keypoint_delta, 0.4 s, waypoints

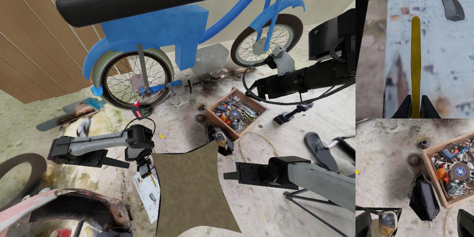R 284 304 282, -20 83 52, 95 4 30, 81. L -243 847 32, 38 69 -61, -84 -1 -54, 10. Camera 937, -4 87 49, 100 5 0

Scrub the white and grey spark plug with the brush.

R468541499485493483462498506 L493469503508501506490501494
